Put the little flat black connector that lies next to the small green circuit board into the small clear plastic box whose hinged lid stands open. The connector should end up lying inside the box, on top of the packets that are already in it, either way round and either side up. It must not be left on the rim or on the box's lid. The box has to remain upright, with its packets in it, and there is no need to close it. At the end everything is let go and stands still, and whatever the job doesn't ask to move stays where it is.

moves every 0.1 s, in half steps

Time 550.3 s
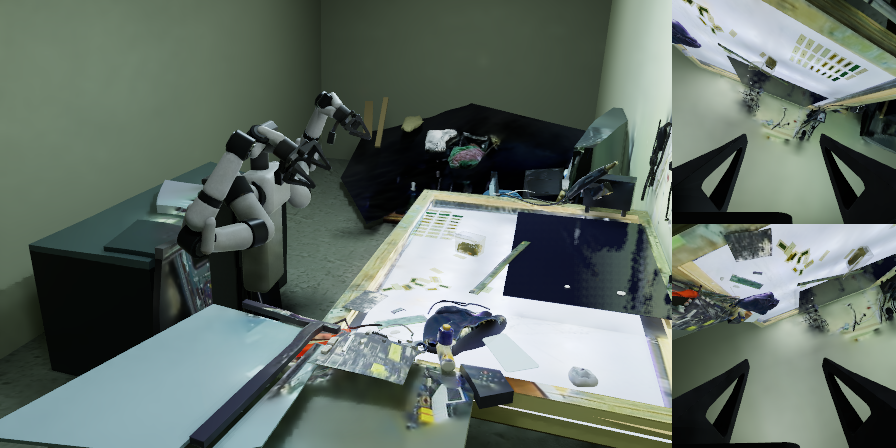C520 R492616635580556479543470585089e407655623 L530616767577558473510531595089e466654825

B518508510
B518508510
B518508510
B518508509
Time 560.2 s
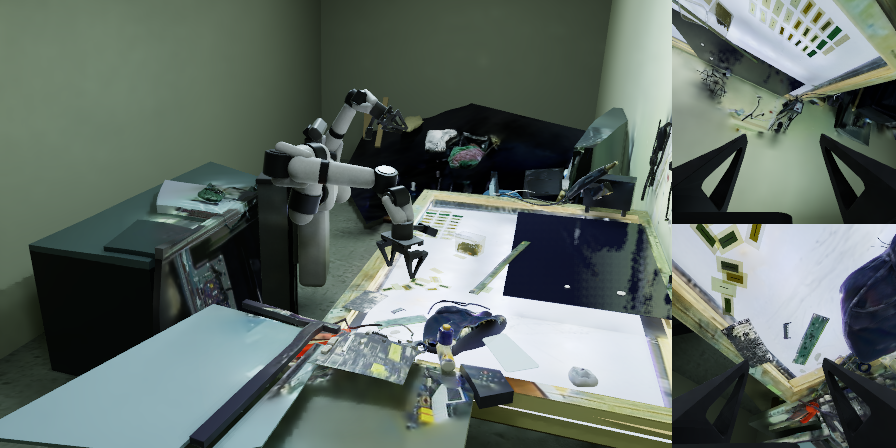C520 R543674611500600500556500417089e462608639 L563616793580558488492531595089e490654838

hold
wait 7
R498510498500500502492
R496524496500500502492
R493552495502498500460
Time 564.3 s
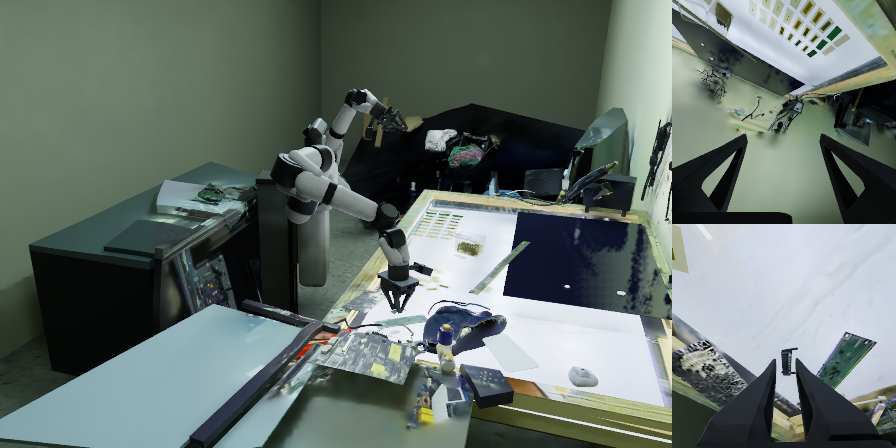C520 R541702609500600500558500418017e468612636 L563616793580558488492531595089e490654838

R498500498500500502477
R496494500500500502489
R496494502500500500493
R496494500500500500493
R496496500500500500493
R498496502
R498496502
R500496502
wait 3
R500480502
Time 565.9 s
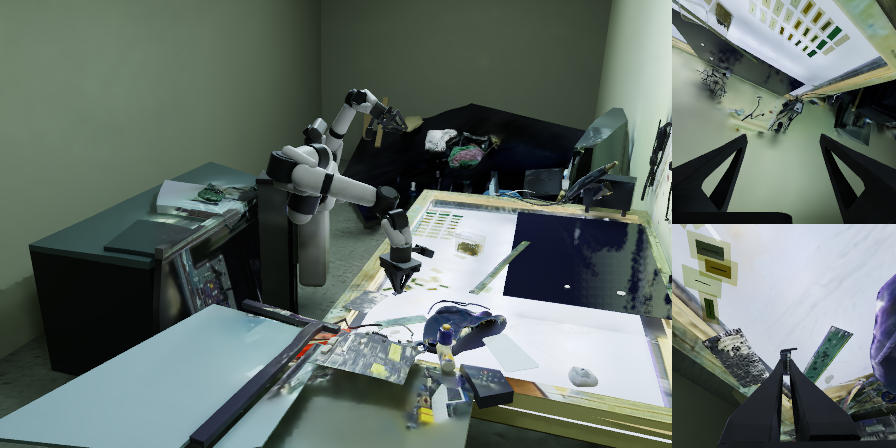C520 R543687612499600501561502421007e465609638 L563616793580558488492531595089e490654838

R547388556498482498493
R564422587500466498493
R582446603500454498493
R582472611500444500493
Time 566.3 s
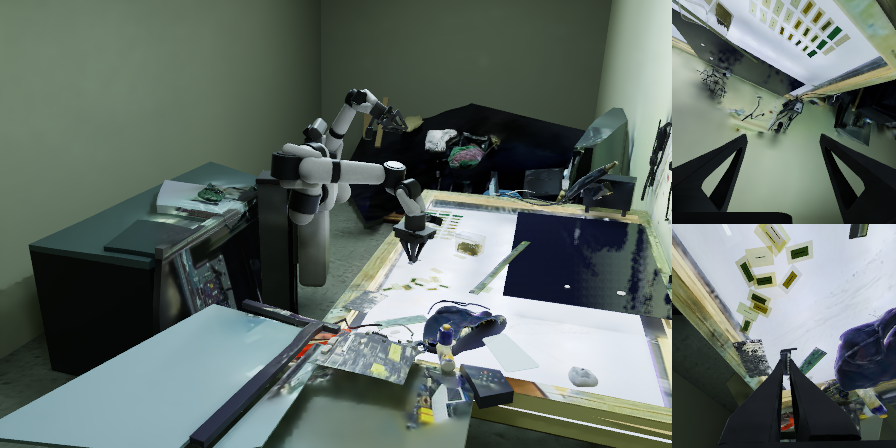C520 R555673629499600500578501437007e469609637 L563616793580558488492531595089e490654838

R584482611500438500493
R578488601500436500493
R575488598500436498493
R569494594502438500493
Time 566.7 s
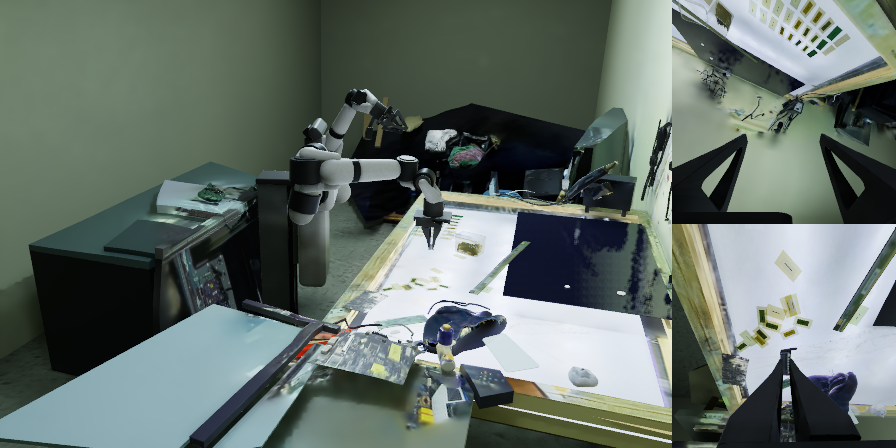C520 R568671647500600500596500473007e480611635 L563616793580558488492531595089e490654838

R569496592502438500493
R570498590500440500493
R571500594500438500493
R574500602500438500493
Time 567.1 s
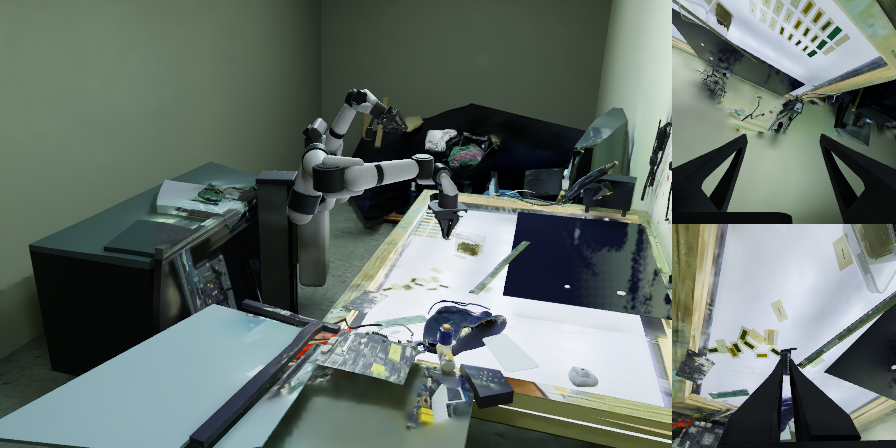C520 R584672668500600500598500522007e498617636 L563616793580558488492531595089e490654838

R578500605500438500493e604520535
R583500615502442502493e611518550
R585496619500448500493
R586488623500458498493
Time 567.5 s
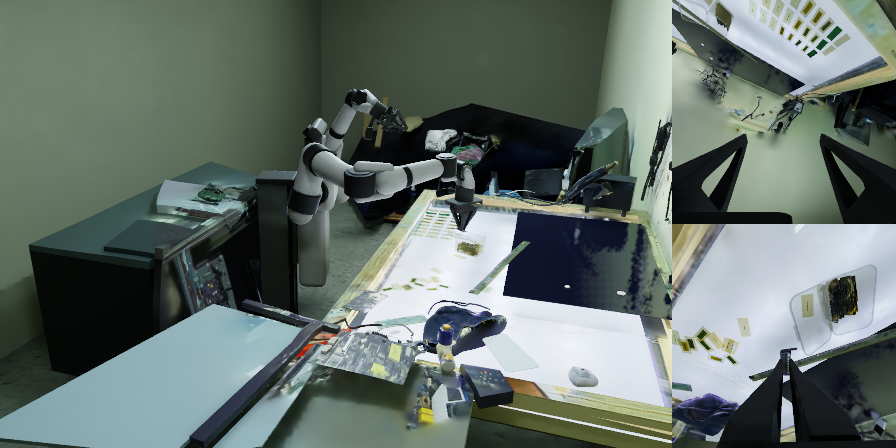C520 R600672688499600500583500556007e518622645 L563616793580558488492531595089e490654838

R581496619502468500493
R565506600502484502493e576500587
R554504585502494500493e556484585
R542488564
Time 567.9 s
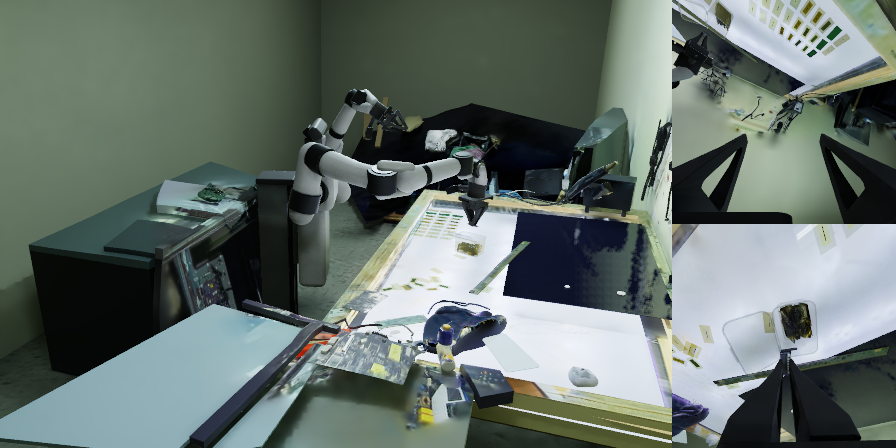C520 R612675706498600500576502564007e533624659 L563616793580558488492531595089e490654838

R535478549
R518490524
R509494507e504484518
R504494500e499482510
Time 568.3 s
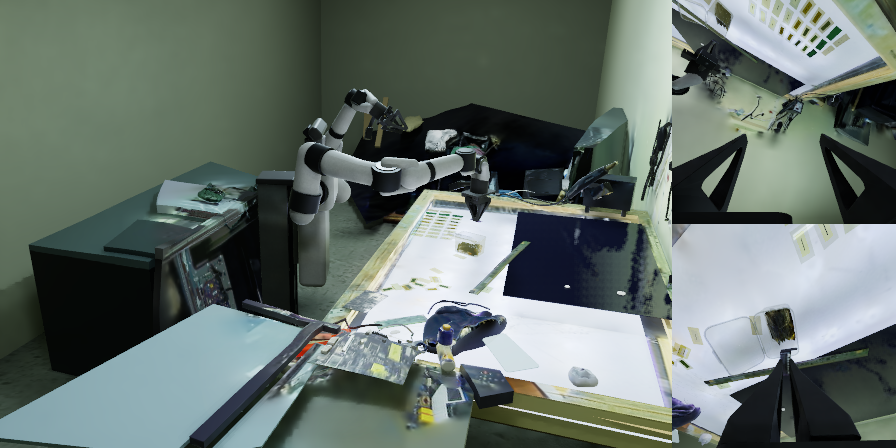C520 R615674710499600500576501565007e536623664 L563616793580558488491531595089e490654838

R504490500
R504488504
R504492504
R502494502
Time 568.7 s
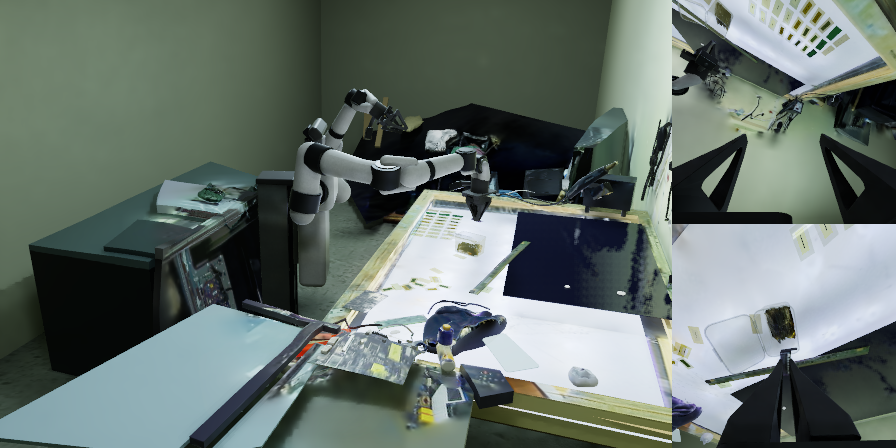C520 R615674710499600500576501565007e535622665 L563616793580558488491531595089e490654838

R502494502
R502496502
R500496502
R500496502
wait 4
R490512499500494502493
R480526500500490500493
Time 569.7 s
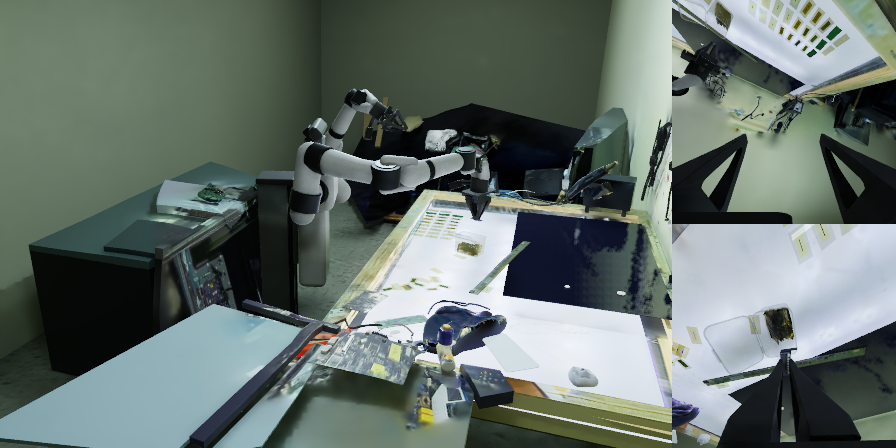C520 R614674712500600501574499567007e535623665 L563616793580558488491531595089e490654838

R478554498498476500493
R479580490498466502493e497508494
R489584485498480502493e500506502
R495566488
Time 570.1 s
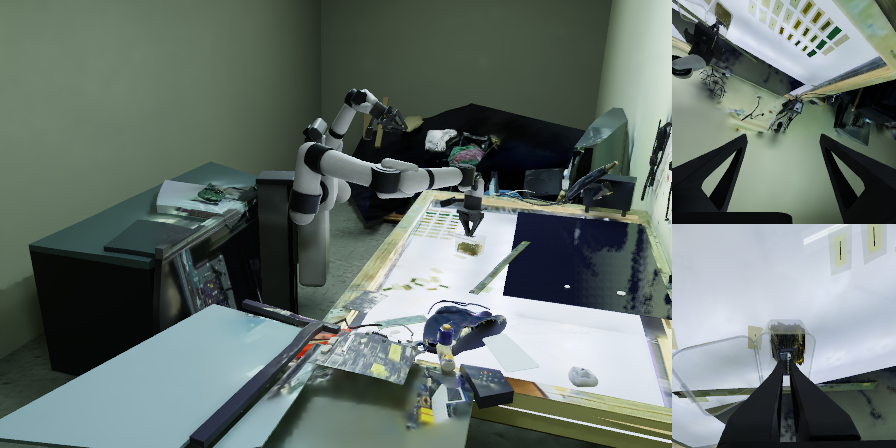C520 R611689711499600501562500578007e535625664 L563616793580558488491531595089e490654838

R504538498
R502536496
R498534496
R498528496
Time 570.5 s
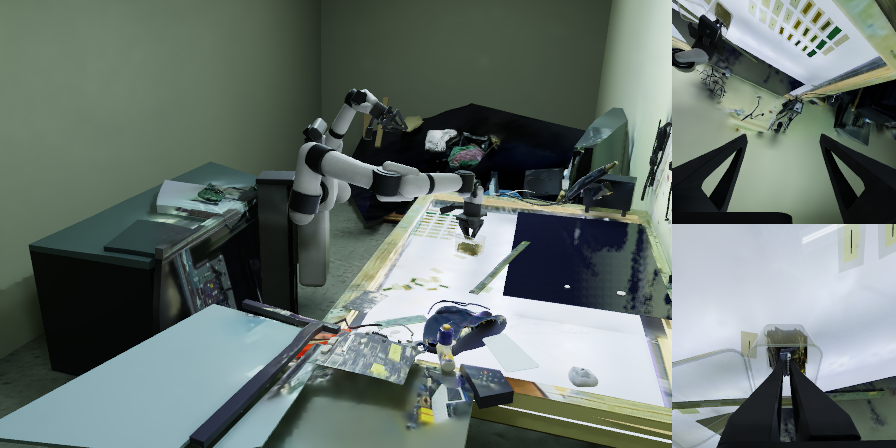C520 R611694711500600501562499579007e535627664 L563616793580558488491531595089e490654838

R502514496e501492508
R502508496e501490508
hold
R500496500
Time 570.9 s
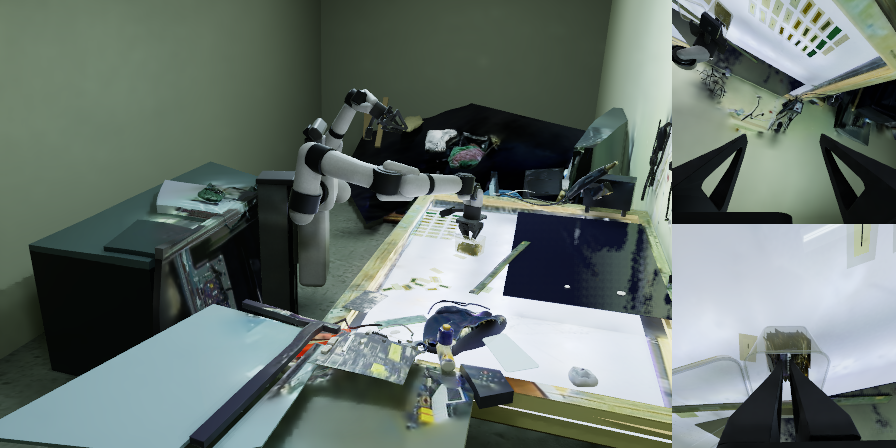C520 R611696711499600500562500578007e536626664 L563616793580558488491531595089e490654838

hold
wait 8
R502498498500500500514
R500498498500500500514
R500498500500500500512
